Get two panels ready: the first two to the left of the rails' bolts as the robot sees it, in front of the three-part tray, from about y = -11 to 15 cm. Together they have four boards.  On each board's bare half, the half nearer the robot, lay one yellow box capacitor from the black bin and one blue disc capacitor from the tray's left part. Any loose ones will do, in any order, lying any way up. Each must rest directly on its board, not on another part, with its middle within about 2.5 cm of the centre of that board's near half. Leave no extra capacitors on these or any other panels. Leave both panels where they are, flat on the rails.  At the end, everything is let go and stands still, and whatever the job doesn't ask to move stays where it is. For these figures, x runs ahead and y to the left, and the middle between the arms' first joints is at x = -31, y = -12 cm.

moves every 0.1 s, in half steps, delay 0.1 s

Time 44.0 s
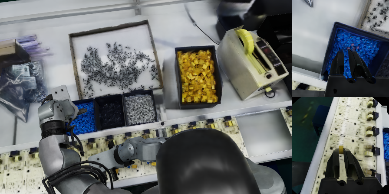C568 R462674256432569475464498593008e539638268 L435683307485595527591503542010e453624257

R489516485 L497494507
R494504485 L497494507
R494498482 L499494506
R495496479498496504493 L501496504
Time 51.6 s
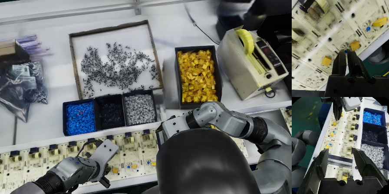C568 R512653275431567473462499593049e585630272 L473680257525597506580483442006e445601230

L502500499500502500508
hold
hold
hold
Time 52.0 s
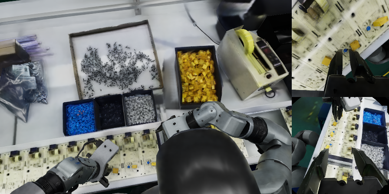C568 R512653275431567473462499593049e585630272 L473680257525597506579483441014e445600230

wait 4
L498488501
L496474501
L482460523
L474454543501498502500
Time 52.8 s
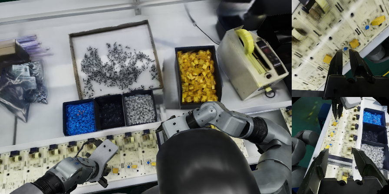C568 R512653275431567473462499593049e585630272 L472676257524597505578484440014e445600230

L452468581506498515500
L437484604509500530500
L428498623512508538500
L409500630514512547500
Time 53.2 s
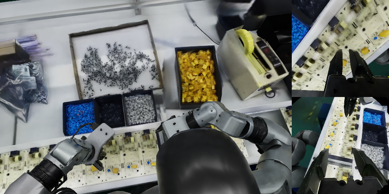C568 R512653275431567472462499593049e585630272 L466673274515598509577494436014e444606236

L403502632516524543500
L403506626517532537500
L411512616517542530500
L423514609516548523500
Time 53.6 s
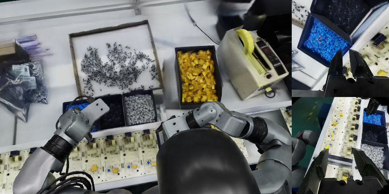C568 R512653275431567472462499593049e585630272 L454674294500598517566513426014e446614247

L437518590516546516500
L446522576517542513500
L467528551512526506500
L478532528506512505500
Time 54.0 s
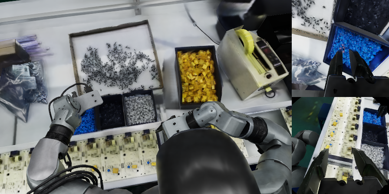C568 R512653275431567472462499593049e585630272 L445680308498597525543523413014e449618253

L487518512
L490500510
L493492510
L495490511
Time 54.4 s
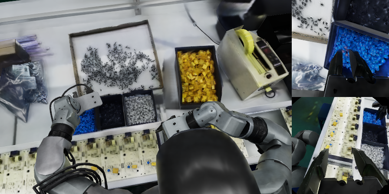C568 R512653275431567472462499593049e585630272 L444684309498597526540524411014e451621255

L494490509
L497490510
L497490510
L497492507
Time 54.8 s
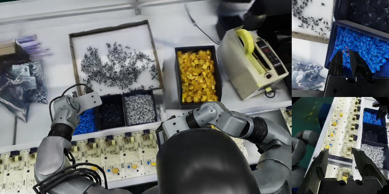C568 R512653275431567472462499593049e585630272 L444684310498596526540525412014e451621255

L498496504
hold
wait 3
L497510500
L497522500
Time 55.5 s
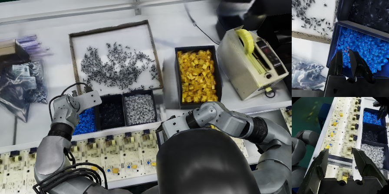C568 R512653275431567472462499593049e585630272 L443683311498596528540526412014e451621255

L496530498
L500536497
L499528496
L504522495
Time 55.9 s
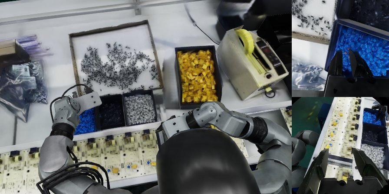C568 R512653275431567472462499593049e585630272 L443687311498596528540527412014e452623256

L503516493
L505516494
L505512494
L505510494
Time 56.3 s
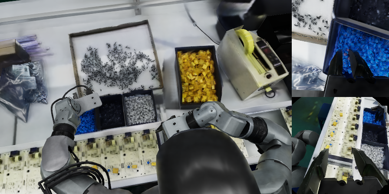C568 R512653275431567472462499593049e585630272 L442688311497596528540527412014e452624256

L505510494499500498486
L503510493499500498486
L502508496
L505508494
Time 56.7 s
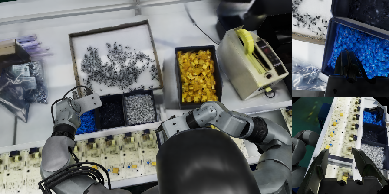C568 R512653275431567472462499593049e585630272 L442689311497596529540527412000e452624256

L505506496
L502506496
L502506496
L504504495
L504504495
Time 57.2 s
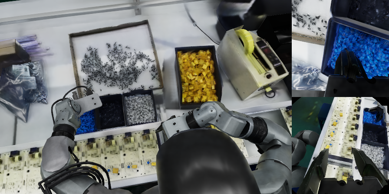C568 R512653275431567472462499593049e585630272 L443689311497596529540527412000e452624256

L504504495
L499500496497498500514
L500494497497498500506
L500486497
L500480497
L498480504
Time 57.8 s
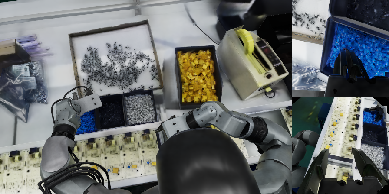C568 R512653275431567472462499593049e585630272 L442688310497596526541525412002e452624256

L500484507
L500490507
L499490506
L497490507
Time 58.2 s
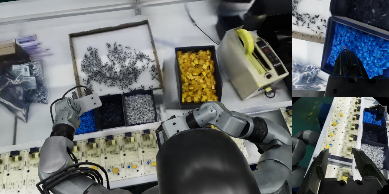C568 R512653275431567472462499593049e585630272 L443688310497596526541525412002e452623255

L499490506
L498494504
L500496503
hold
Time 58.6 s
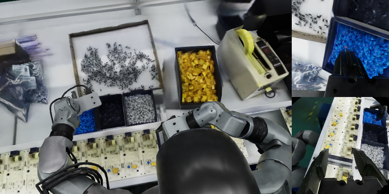C568 R512653275431567472462499593049e585630272 L442687310497596527541526412002e452623255

hold
hold
hold
L501510502500502500511
L504518502500502500511
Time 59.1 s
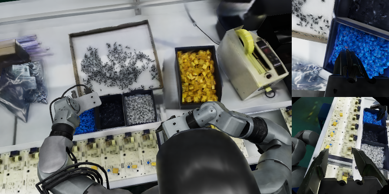C568 R512653275431567472462499593049e585630272 L443686311498596527540526412004e452623256

L503520500500502500507
L502518499
L500514497
L500512497
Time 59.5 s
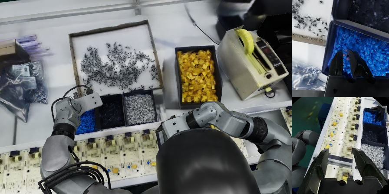C568 R512653275431567472462499593049e585630272 L443688311499596528540526412013e453624256

L499510496
L500508497
L502506496
L500506497
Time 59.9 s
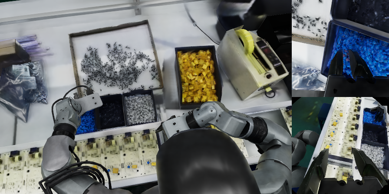C568 R512653275431567472462499593049e585630272 L443689311499596528540526412013e453624256

L500506497
L498504497
hold
hold
hold
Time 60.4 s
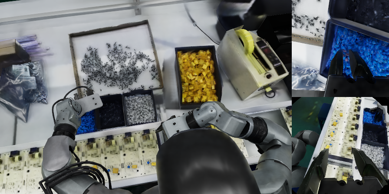C568 R512653275431567472462499593049e585630272 L443690311498596528540526412013e453625256

hold
hold
L502502499
L503504500
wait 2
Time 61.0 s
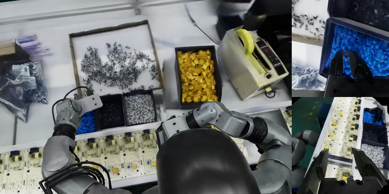C568 R512653275431567472462499593049e585630272 L443690310498596528540526412013e453625256

L504502499500500500487
L506502501500500500487
L502502499500500500494
L502502499499500498494
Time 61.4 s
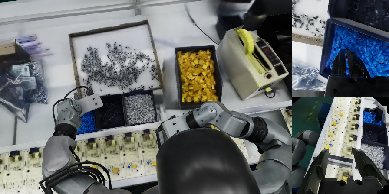C568 R512653275431567472462499593049e585630272 L443690311497596528540527412006e453625256

L502502499499500498494
hold
L504500499
L504502499
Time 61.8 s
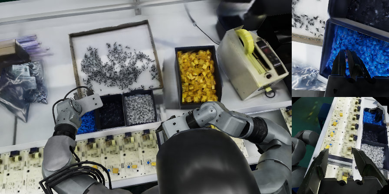C568 R512653275431567472462499593049e585630272 L443690311497596528540526412006e453625256

hold
L501496502500500500505
L501490502
L500482503
L497474502
L494476505
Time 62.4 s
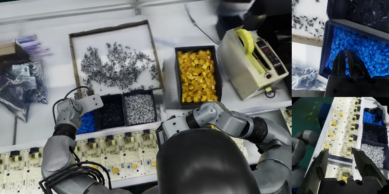C568 R512653275431567472462499593049e585630272 L444689310498596527539525412006e453624256

L494484505
L494488505
L491490504
L491490504
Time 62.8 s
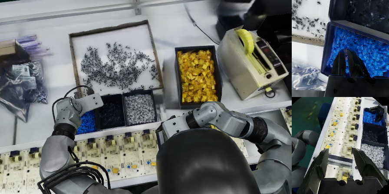C568 R512653275431567472462499593049e585630272 L444688310498596526539525411006e452623256

L491490504
L495492504
L497494502
L497496502
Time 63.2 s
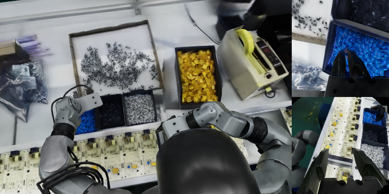C568 R512653275431567472462499593049e585630272 L443687311497596527540526412006e452623256

hold
hold
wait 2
L502478496
L504458492
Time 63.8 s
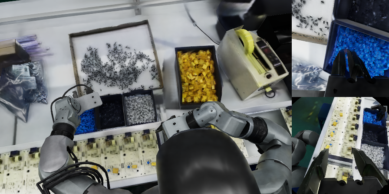C568 R512653275431567472462499593049e585630272 L443686311497596528540526412006e451621254

L514444461502494476500
L525444432503488453500
L538458402505482435500
L551466397508482425500
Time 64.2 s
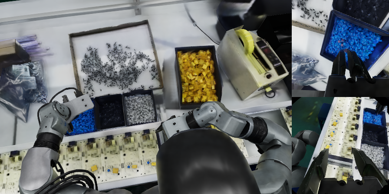C568 R512653275431567472462499593049e585630272 L442678301509596528550520416006e446615246

L557476380509480427500
L552472377511478430500
L548476372507478445500
L544484372503478456500
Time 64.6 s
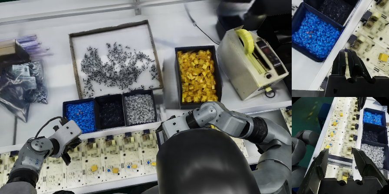C568 R512653275431567472462499593049e585630272 L450674274545583532565494424006e444603230

L536494383499480471500
L530504387496482481500
L524522414496488491500
L521534433495492496500
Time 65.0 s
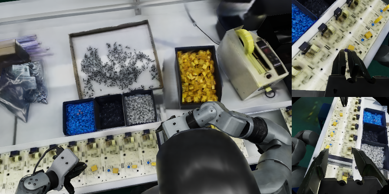C568 R512653275431567472462499593049e585630272 L456673257553576538571486431006e445598227

L517540458
L511538470493500500500
L502526476492500503500
L498516477492500503500
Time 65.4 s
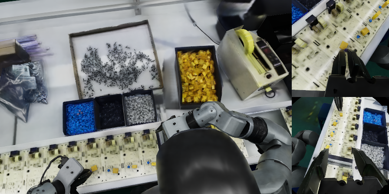C568 R512653275431567472462499593049e585630272 L459678255553575540572486432006e445601227

L496508478491500501500
L499508478491500501500
L498508477491500501500
L498506480493500500500
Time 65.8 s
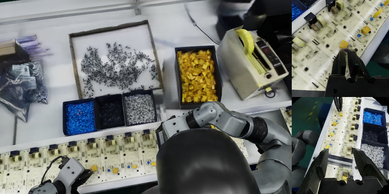C568 R512653275431567472462499593049e585630272 L459679254552576539572486432006e445602227

L499504481493500500500
L498504487
L501502492
L501502494
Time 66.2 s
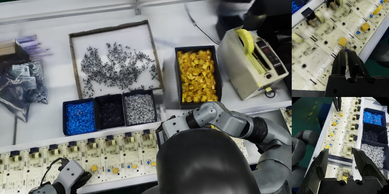C568 R512653275431567472462499593049e585630272 L458679253552577538572485432006e445602227

L502502496
hold
hold
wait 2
L500500500500500500514
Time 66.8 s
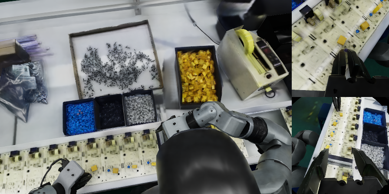C568 R512653275431567472462499593049e585630272 L458679252552577537572484432006e445602227

L500500500500500500508
hold
hold
hold
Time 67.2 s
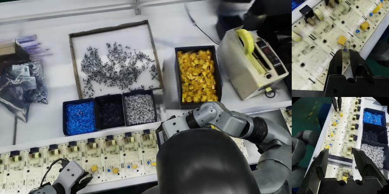C568 R512653275431567472462499593049e585630272 L458679252552577537572484432015e445601227

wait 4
L496488498
L493476497
L486454501
L477438509
